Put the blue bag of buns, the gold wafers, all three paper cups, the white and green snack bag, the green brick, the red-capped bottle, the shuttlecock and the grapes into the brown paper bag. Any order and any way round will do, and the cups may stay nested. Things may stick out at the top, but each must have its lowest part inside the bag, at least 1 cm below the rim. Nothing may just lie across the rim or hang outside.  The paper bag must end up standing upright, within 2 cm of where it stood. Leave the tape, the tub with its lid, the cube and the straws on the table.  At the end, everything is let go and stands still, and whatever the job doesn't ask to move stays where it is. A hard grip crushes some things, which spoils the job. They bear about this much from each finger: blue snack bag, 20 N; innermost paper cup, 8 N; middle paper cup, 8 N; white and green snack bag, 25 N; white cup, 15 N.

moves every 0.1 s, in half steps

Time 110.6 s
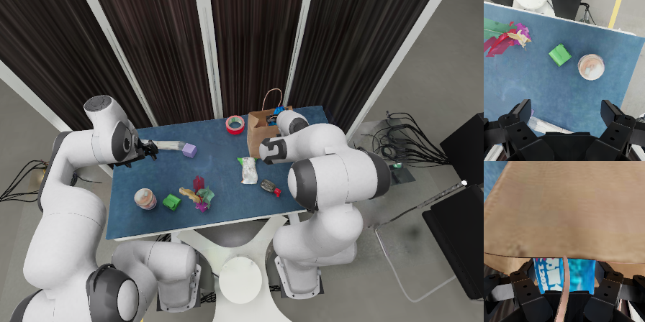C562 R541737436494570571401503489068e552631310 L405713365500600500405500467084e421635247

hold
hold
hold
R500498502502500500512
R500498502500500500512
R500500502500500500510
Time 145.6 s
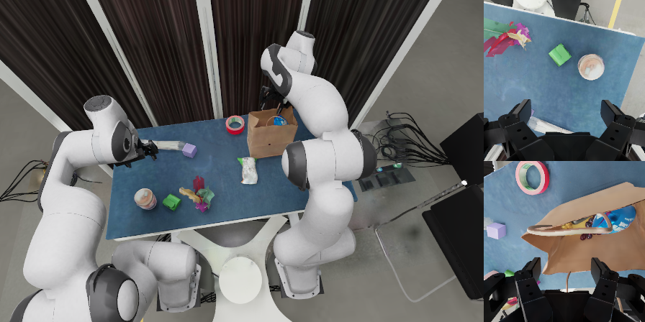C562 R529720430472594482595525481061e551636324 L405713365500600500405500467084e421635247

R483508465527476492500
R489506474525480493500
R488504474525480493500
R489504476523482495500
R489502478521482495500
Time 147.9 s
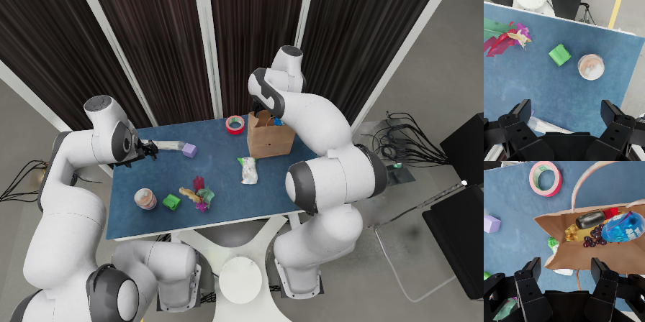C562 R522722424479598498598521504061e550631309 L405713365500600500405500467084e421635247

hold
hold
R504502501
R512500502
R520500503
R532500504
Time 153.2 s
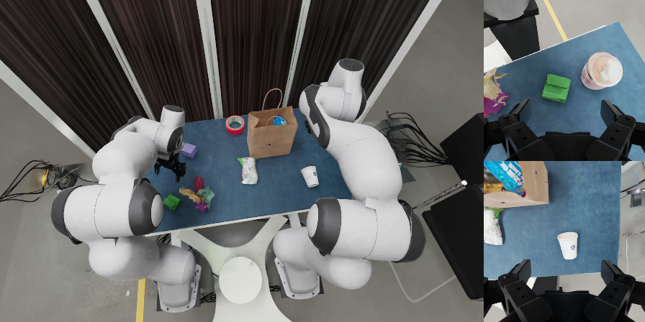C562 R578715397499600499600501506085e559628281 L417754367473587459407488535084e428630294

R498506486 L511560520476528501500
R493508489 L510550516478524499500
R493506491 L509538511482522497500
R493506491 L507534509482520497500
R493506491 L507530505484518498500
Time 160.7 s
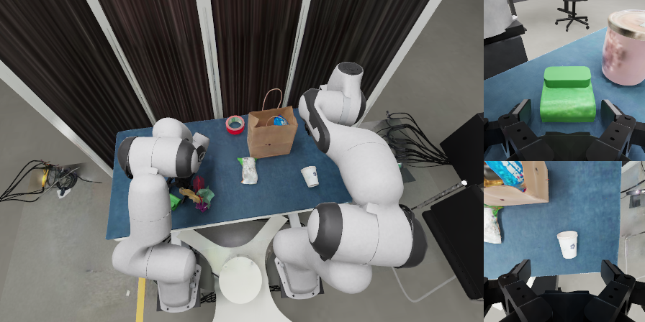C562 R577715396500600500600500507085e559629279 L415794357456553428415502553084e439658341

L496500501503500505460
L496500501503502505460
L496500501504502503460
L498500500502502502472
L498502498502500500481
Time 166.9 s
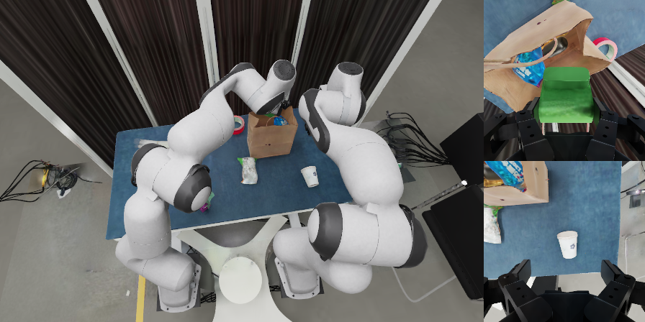C562 R577715396500600500600500506085e559629279 L529715433498592539407484533060e454643318

L507502497
L503502494
L501500496
L501498496
L501498496
L501498496
L501498496
L501498496
L501498496
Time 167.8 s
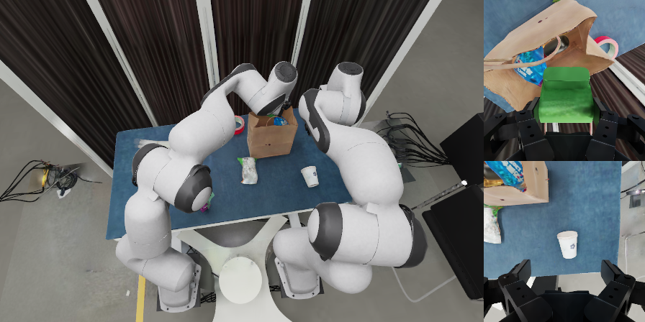C562 R577715396500600500600500506085e559629279 L530715433498592540407484533060e454643318

hold
L496498497
L496498499
L494498499
L496498499
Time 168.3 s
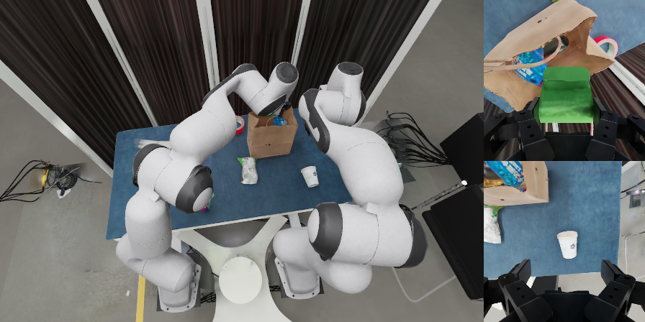C562 R577715396500600500600500506085e559629279 L530715433498591541407483533060e455643318

L496498497
L496498497
L496498497
L499508496496502501490
L501518494492502501490
L503544490482504501490
L506570489473504502490
L508592489469504504490
L511594493469502504490
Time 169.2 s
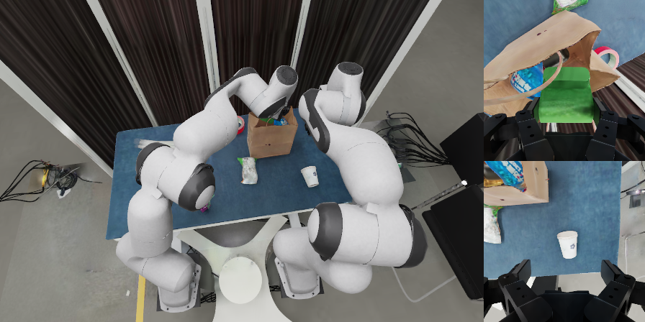C562 R577715396500600500600500506085e559629279 L529724431494594534408482534060e456645320

L514574498476502501490
L514560500478502501490
L512546500480502499490
L508536497480502499490
L510526497482504497490
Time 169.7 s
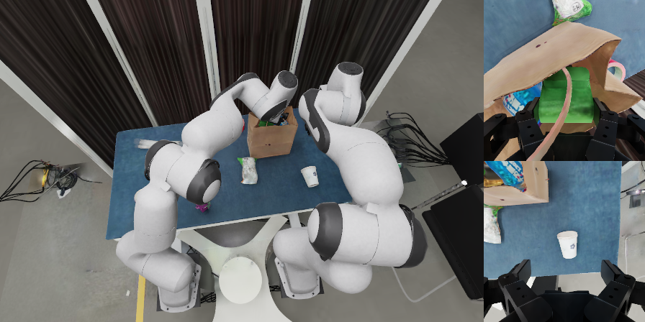C562 R577715396500600500600500506085e559629279 L528736431490596526408481534060e459650325

L510522499484504498490
L510520499484502496490
L508520499484502496490
L508522499484502496490
L508520501484502496490
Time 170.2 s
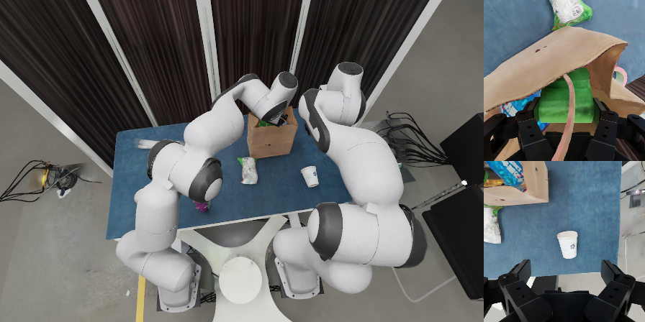C562 R577715396500600500600500506085e559629279 L528739430488597523408481534060e460652327

L508520503486502496490
L508520503486504496490
L508514503487504494490
L510510503489504494490
L510506503489502494490
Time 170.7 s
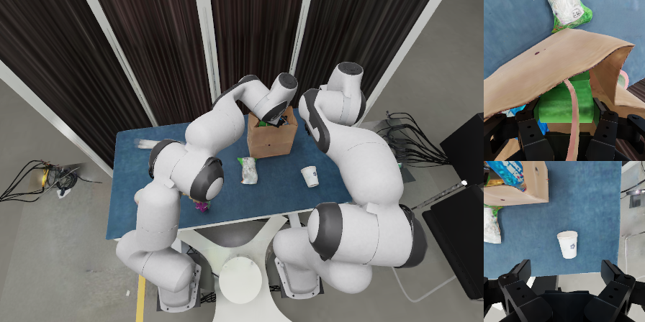C562 R577715396500600500600500506085e559629279 L527742430487597521408481535060e461653328

L510504503489502494490
L510504503489502494490
L510504503489502492490
L512504504489502492490
L512504504489502492490
L512504504491504495490
L512504504491504495490
L512504504491504495490
L512504504491504495490
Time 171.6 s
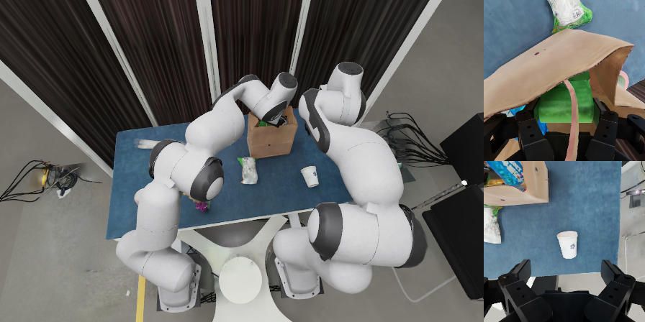C562 R577715396500600500600500506085e559629279 L527742430487597520408481535060e461653328

L512504504491504495490
L510504503491502495490
L510502501493502493490
L510502501493502493490
L510502501493502493490
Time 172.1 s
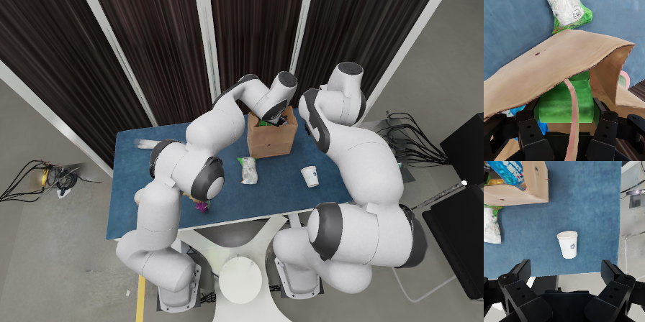C562 R577715396500600500600500506085e559629279 L527742431488597519408481536060e461654329

L510502501493502495490
L510502501493502495514
L510502501493502495509
L510502501493502495509
L510502501493502495500
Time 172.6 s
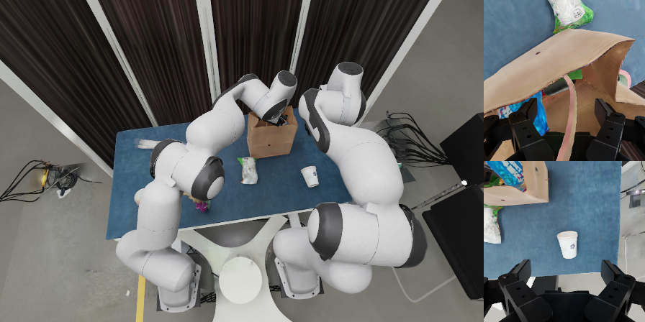C562 R577715396500600500600500506085e559629279 L528742431488597519408482536069e461654329

L506502499495500495500
L507502497495500495500
L505502497495500495500
L505502497494500497500
L505502497
L507500497
L505500495
L505500495
L507490493
L507480493
L510458489
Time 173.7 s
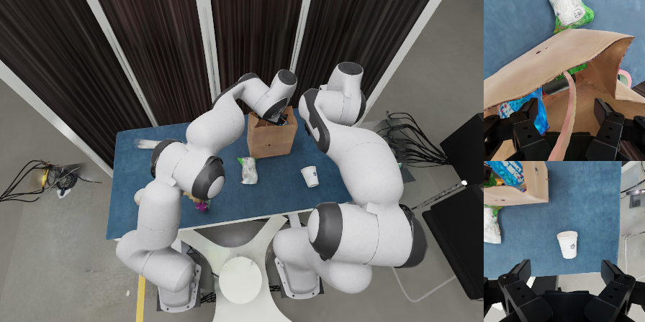C562 R577715396500600500600500506085e559629279 L528742431488598518408483536068e461655329

L510438487
L513410482
L510388475
L513392482499496494500
L516404490501492490500
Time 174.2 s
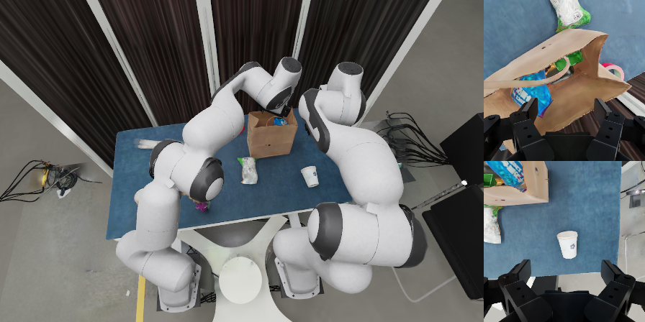C562 R577715396500600500600500506085e559629279 L530726431490598519408484535068e461653328

L522444513504482486500
L526480528506472483500
L523502525504474486500
L526516534506474485500
L527518538506476485500
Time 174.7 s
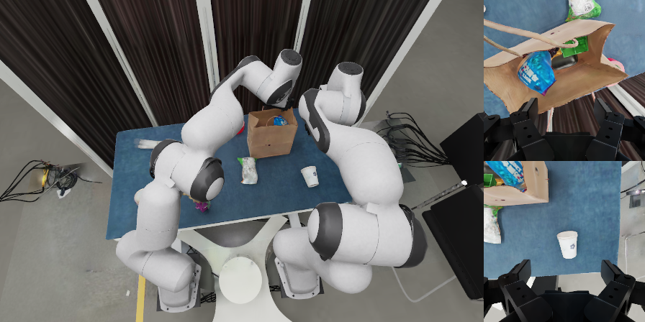C562 R577715396500600500600500506085e559629279 L533721435495597522403490522068e461654328

L527514534506478485500
L526508532506480487500
L524504528506482489500
L523502523506484489500
L520502519503486490500
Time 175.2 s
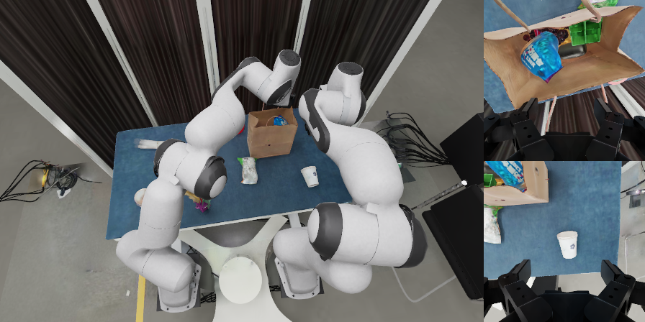C562 R577715396500600500600500506085e559629279 L536723440498597525401495512068e462657331

L520502517503488490500
L520502519503488490500
L518502517503488490500
L516502514503490492500
L516502512503490492500
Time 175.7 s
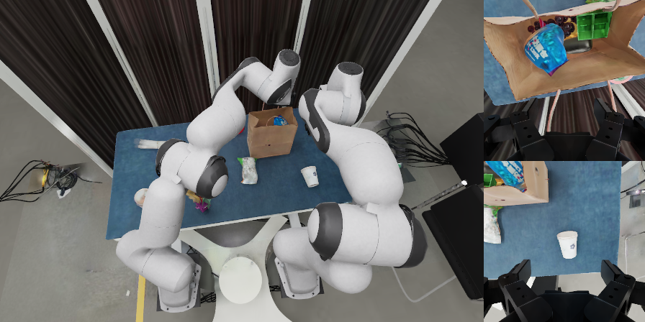C562 R577715396500600500600500506085e559629279 L537724443499596527400497507068e463658332

L515500508503492494500
L513500506503494494500
L512498504
L510498503
L508500503
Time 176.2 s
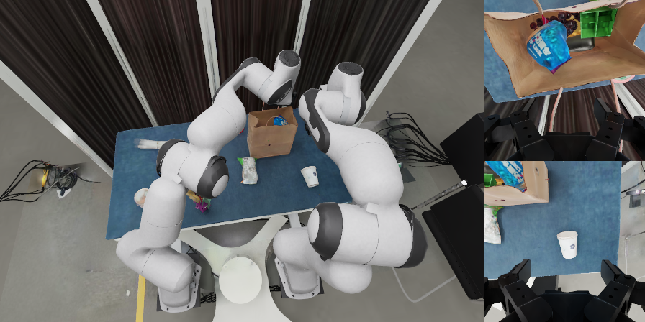C562 R577715396500600500600500506085e559629279 L538724444500596528400499505068e464659332

L508500503
L508500501
L508500501
L508500501
L508500501
L508500501
L506500501
L504500501
hold
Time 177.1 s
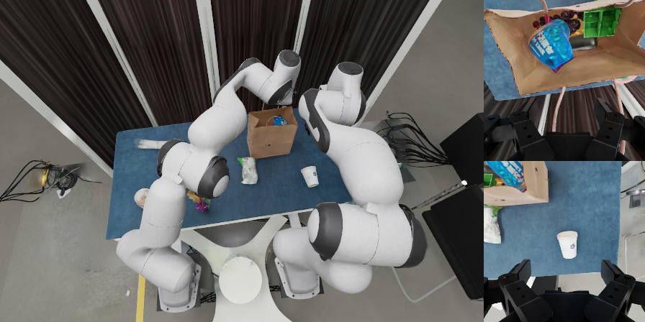C562 R577715396500600500600500506085e559629279 L539724444501596528400500504068e464659332

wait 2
L492500499
L484500498
L473500494
L465502489
L460502484
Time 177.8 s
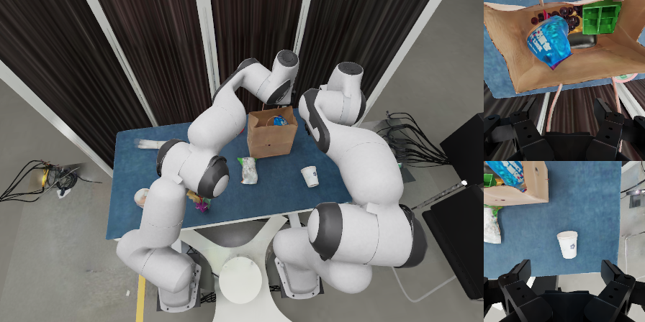C562 R577715396500600500600500506085e559629279 L537725445501596529400501503068e463659332

L458498480
L459492476
L461490474
L463490475
L465492475498504502500
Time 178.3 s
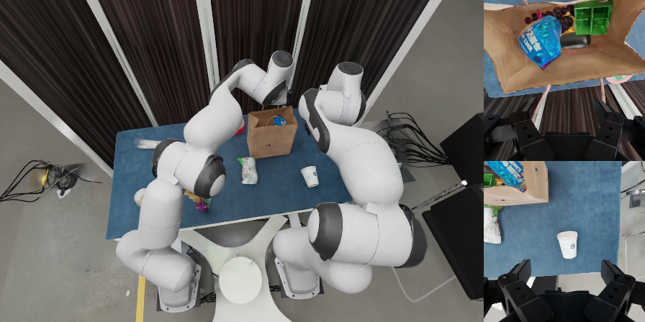C562 R577715396500600500600500506085e559629279 L533725445501596529400501501068e461656331

L467494475498506502500
L469494475498506502500
L473494476498506502500
L477494479498506502500
L481494479498506502500
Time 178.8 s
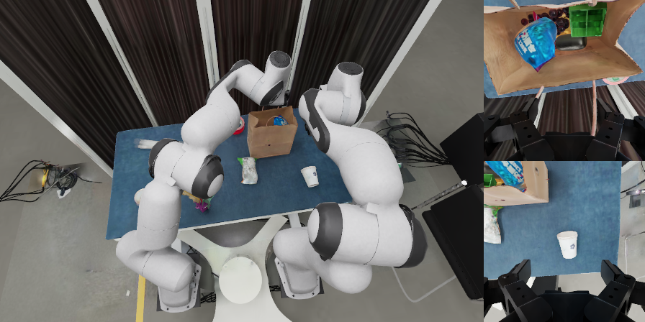C562 R577715396500600500600500506085e559629279 L531725444501596529400501501068e460654330

L483494479498506502500
L483494479498506502500
L482494481498506502500
L484494482498506502500
L484494482498506502500
L484494482498506502500
L484494482498506502500
L482494481498506502500
L484494482498506502500
L488496484
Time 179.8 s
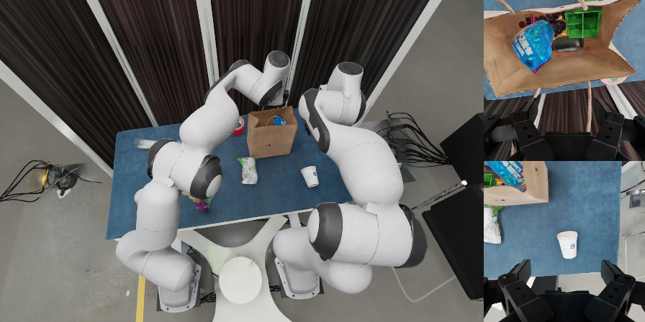C562 R577715396500600500600500506085e559629279 L530724443501596528400500502068e459653329

L494498487
L495502489
L497502492
L497502492
L497502492
L497502492
L497502492
L497500492
L497500492
L499500494
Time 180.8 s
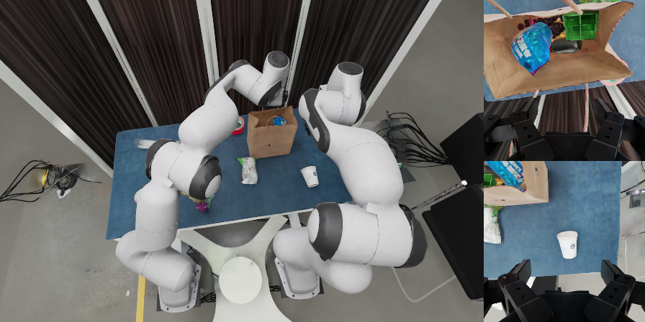C562 R577715396500600500600500506085e559629279 L529724443501596528400500503068e459652329

L499500494
L499500494
L499500494
L499500494
L499500496
L501500496
L501500496
L501500496
L501500496
L501500496
R502500498500504500480 L500498486500500500517
R506500499500508500480 L497494475500500500517
R513500496500518500483 L491486452502498500516
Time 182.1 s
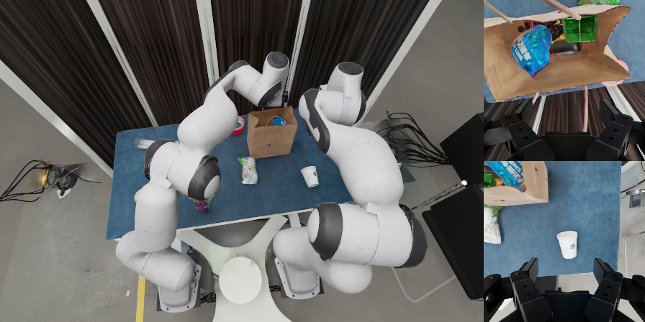C562 R578715396500600500600500505066e559629279 L529724441501596528400500504083e458651327

R519498493500528500500 L485480431
R528498490500538500500 L478480412502494500500
R532498486500544500500 L474484397504492501500
R528496488500538500500 L476488412504492501500
R528496486500538500500 L474500410504490503500
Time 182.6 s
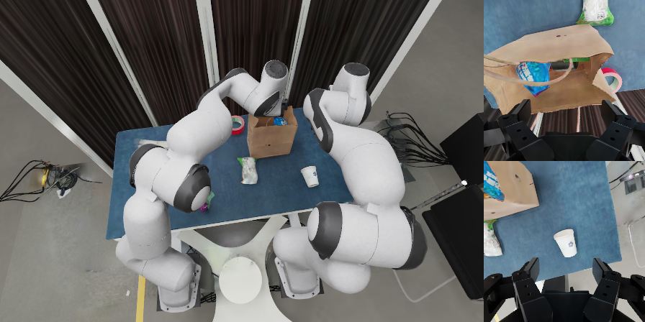C562 R582715394500600500599500485065e558629278 L527721427502596529400501503085e453642317

R526496486500538500500 L472510409506490503500
R522496485500536500500 L477514422506490503500
R524494485500536500500 L475524422508492503500
R525494483500538500500 L472530423508492503500
R523494483500536500500 L473530434510492503500
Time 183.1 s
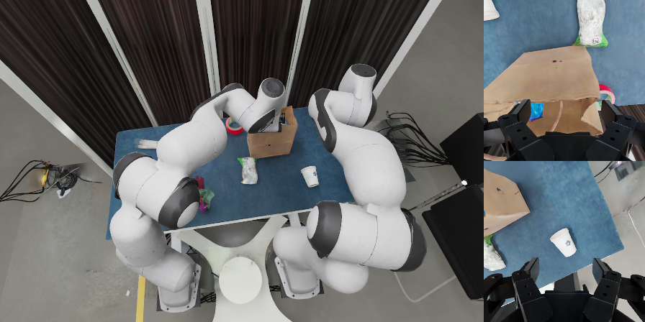C562 R587715393500600500593500464065e558629278 L523725412501596529400501500085e448635306

R525494483500536500500 L471540435510492503500
R525492481500538500500 L470546437510490503500
R523492483500536500500 L474548444510492503500
R523492483500536500500 L473554448509492505500
R523492481500538500500 L473558450510492503500
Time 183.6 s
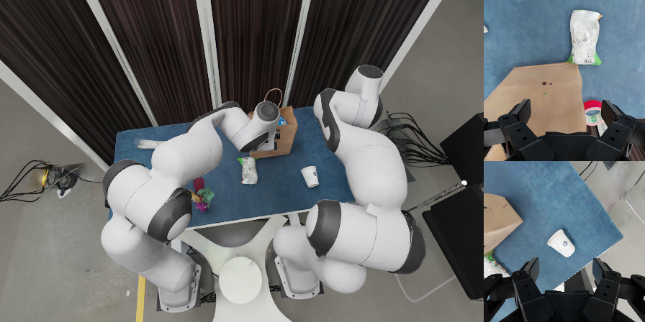C562 R591715392500600500585500447065e558629278 L518735401500595531400501496085e445633300

R521492481500538500500 L474562452510492503500
R523492481500538500500 L474566452510494503500
R523490481500538500500 L474566454510494503500
R521490481500538500500 L476564454510494501500
R523490479500540500500 L480564457510494501500
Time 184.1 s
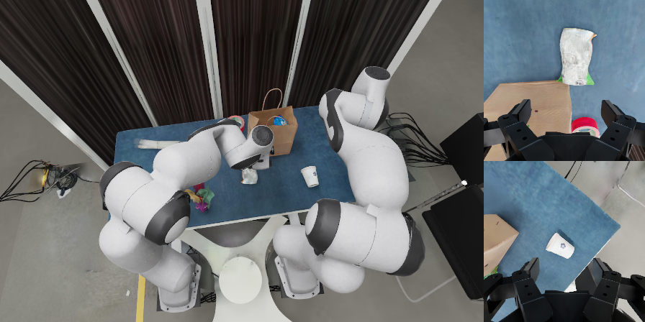C562 R596715390500600500569500428065e557629278 L512751390497594533400500492085e444632299

R525490479500542500500 L480564457510494501500
R521490479500536500500 L486550468508496501500
R523490479500540500500 L490550470508496501500
R523490477498544500500 L493550477508496501500
R517492480498536500500 L498536488506496501500
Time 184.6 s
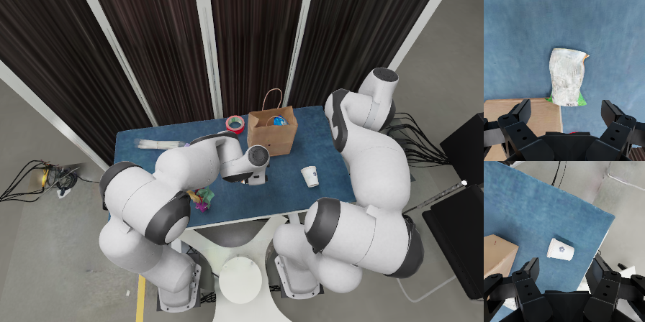C562 R601715388500600500550500413065e557629278 L508762381496594535401500490085e444632299

R521490481498538500500 L503536490506498499500
R523492479500542500500 L507536495506498499500
R519492482500534500500 L510530503
R521492481498536500500 L511528506
R523492481498538500500 L513524510
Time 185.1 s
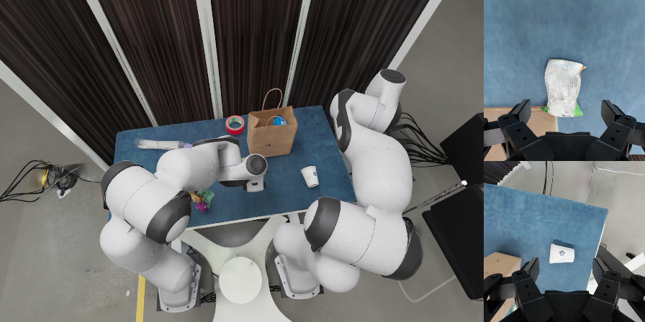C562 R605714386500600501531501405065e556629278 L506766377496593536401500489085e445632299

R516492484498532500500 L512518514
R516492484498532500500 L514514516
R516494486498530502500 L514510518
R514494486498526502500 L514508518
R514496486498526502500 L514508518
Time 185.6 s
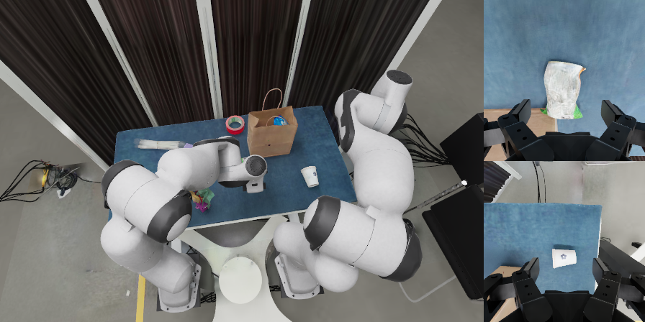C562 R608714384500600501514501401065e556629278 L506767377496593536401500488085e445632300

R514496488498528502500 L514508518
R509496491498522502500 L514508518
R509496491498520502500 L514508518
R507496493498518502500 L516508516
R507498493498516502500 L514506516
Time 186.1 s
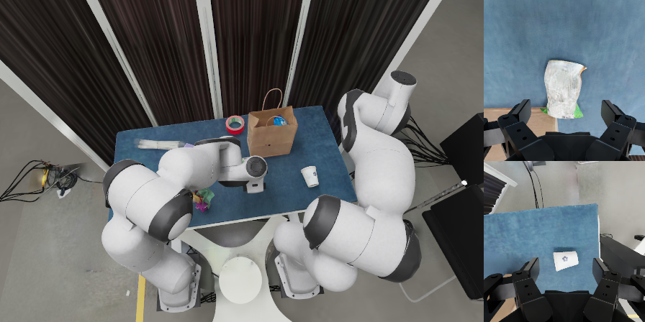C562 R611713383500600501503501400065e556629278 L507768378496593537401501488085e446633300

R505498493498514502500 L512504514
R503498494498512502500 L509502511
R501498494500508502500 L507500511
R499498496500506502500 L505498509
R499498496 L505498509
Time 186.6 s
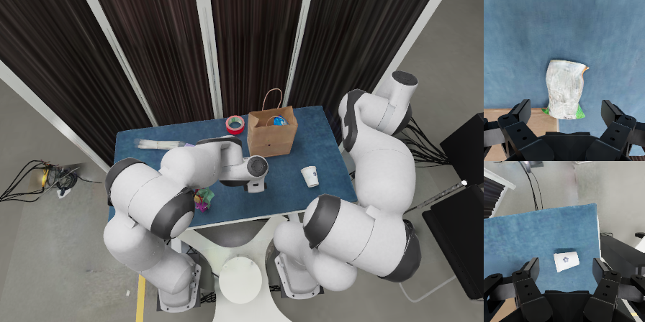C562 R611713382500600501500501400065e555629278 L507768378496593537401500488085e446633301

R499498496 L505498509
R499498496 L505498509
R499498496 L505498509
R497498495 L505498507
R496498497 L505500505
R494498499
R492498501
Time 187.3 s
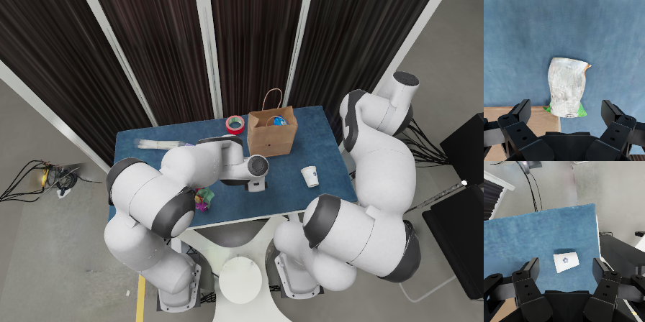C562 R612713382500600500498500400065e555629278 L508768379496593538401501489085e447633302

R492498501
R492498501
R492498501
R492498501 L498504502
R492498501 L497508506504500503500
R494498501 L497514508506502501500
R496498499 L499518510508502501500
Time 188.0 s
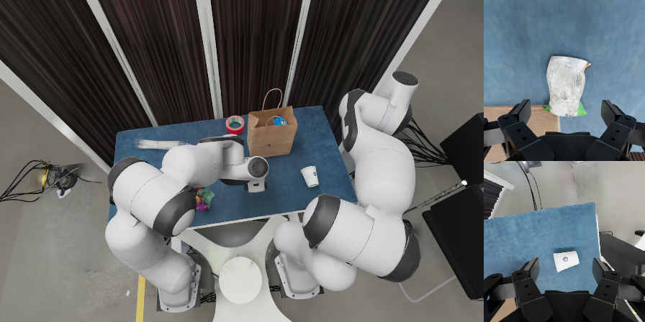C562 R611713382500600500498500400065e555629278 L507769380496592540401500489085e447634303

L501524510508504501500
L502528512508504499500
L504530515510504499500
L504532517510504499500
L504532517510506499500
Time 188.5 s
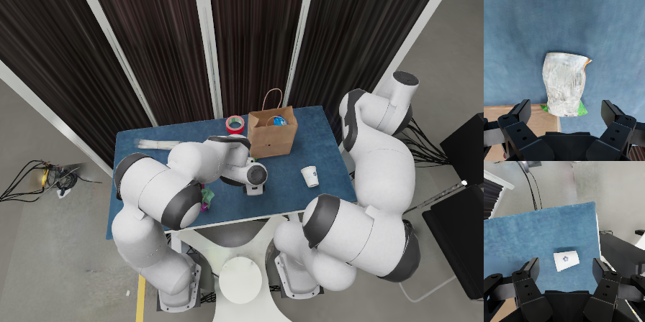C562 R611713382499600500497500400065e555629278 L507774383496588547400499492085e450636307

L506532517510506497500
L506532517510506497500
L506532515510504497500
L506532515510506499500
L506530515510506499500
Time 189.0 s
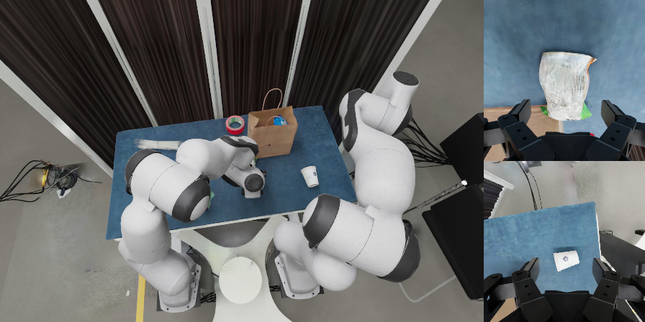C562 R611713382499600500497500400065e555629278 L506780385498584554400500496085e454639312

L504522513508504499500
L504518513508502501500
L502514514508502501500
L502512514510502501500
L502514512508502501500
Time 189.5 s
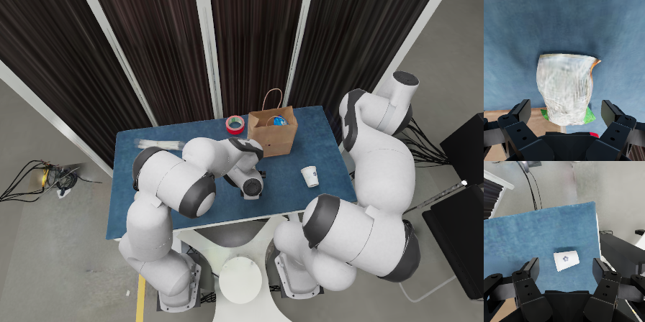C562 R611713382499600500497500400065e555629278 L506784388500581558400501498085e457642315

L502514512508502501500
L503512510508500501500
L503510508506500501500
L503508507506500501500
L503504505
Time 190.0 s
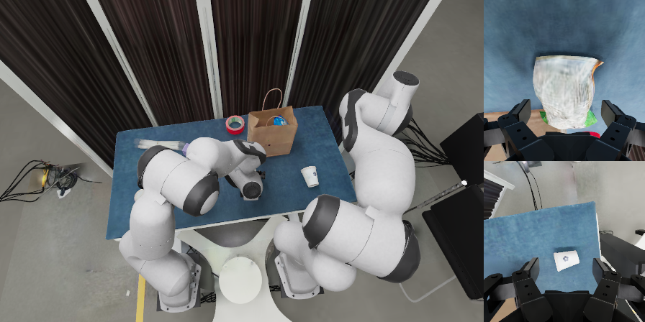C562 R611713382499600500497500400065e555629278 L506787389500579561400500499085e458644316

L503500505
L504498503
L502496502
L502496500
hold
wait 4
